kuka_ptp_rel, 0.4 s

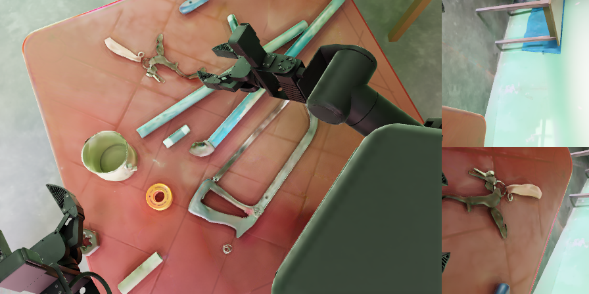R joints 16 -15 -1 -126 -12 49 2, 473 -244 78, 82 12 -56, 18 -98 5, 64. L joints 19 13 3 -137 14 38 -1, 487 229 211, 96 -14 -25, -14 -99 -1, 108. Camera 169 61 836, 18 -21 -96, -75 -66 0

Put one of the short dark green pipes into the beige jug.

R: PTP_REL {A1 1.57, A2 2.82, A3 -4.11, A4 3.69, A5 -4.48, A6 -6.21, A7 -8.69}
R: GRIP(50.3)
